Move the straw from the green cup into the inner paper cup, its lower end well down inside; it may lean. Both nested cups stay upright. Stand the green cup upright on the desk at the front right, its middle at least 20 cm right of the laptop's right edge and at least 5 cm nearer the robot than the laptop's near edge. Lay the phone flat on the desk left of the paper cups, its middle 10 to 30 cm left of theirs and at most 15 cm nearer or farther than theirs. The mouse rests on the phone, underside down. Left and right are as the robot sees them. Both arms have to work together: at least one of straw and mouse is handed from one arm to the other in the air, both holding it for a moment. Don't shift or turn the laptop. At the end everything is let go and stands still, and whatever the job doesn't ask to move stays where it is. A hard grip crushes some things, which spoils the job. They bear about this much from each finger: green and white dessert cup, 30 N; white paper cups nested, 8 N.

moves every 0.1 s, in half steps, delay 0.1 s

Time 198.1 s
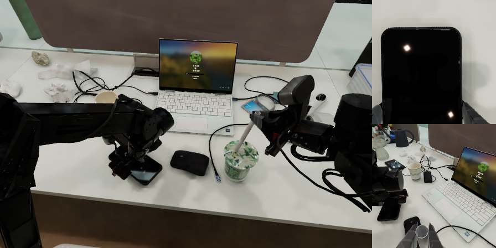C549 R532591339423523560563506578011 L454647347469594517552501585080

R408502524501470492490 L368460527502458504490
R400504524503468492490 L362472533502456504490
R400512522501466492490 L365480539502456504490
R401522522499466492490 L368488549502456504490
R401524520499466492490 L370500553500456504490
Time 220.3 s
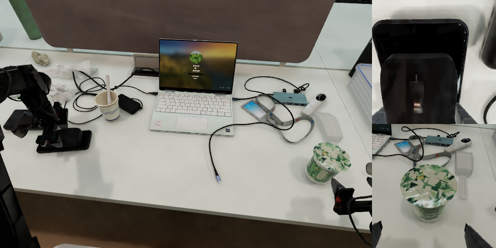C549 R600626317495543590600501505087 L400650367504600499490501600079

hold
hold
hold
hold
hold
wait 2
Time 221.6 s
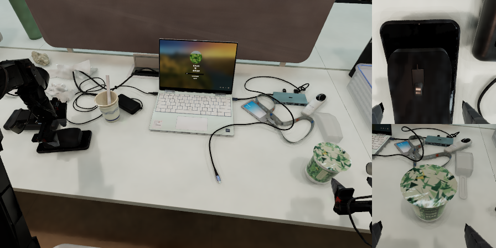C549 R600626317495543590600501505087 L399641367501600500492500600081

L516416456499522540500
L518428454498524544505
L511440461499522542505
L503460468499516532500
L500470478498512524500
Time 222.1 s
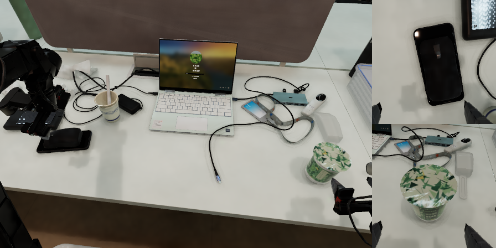C549 R600626317495543590600501505087 L405625358471596503510500599086

L497486488497504512500
L498496494499502506500
L496498496
hold
hold
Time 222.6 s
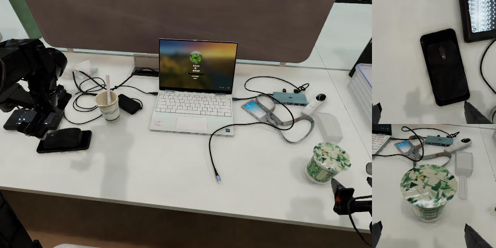C549 R600626317495543590600501505087 L404623357466594503513501599086

hold
hold
hold
hold
hold
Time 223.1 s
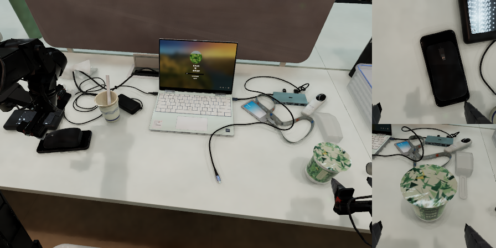C549 R600626317495543590600501505087 L404623357466594503513501599086

hold
hold
hold
hold
hold
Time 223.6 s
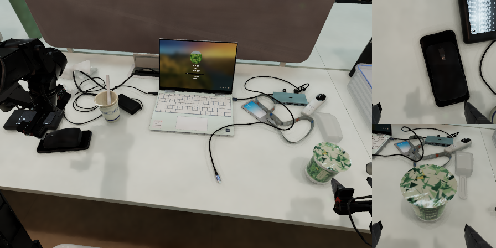C549 R600626317495543590600501505087 L404623357466594503513501599086

hold
hold
hold
hold
hold
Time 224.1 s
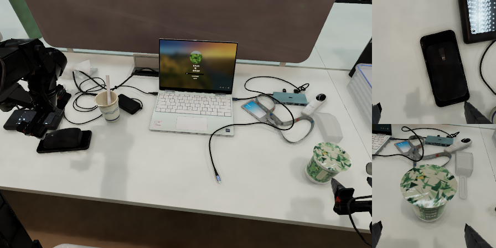C549 R600626317495543590600501505087 L404623357466594503513501599086

done
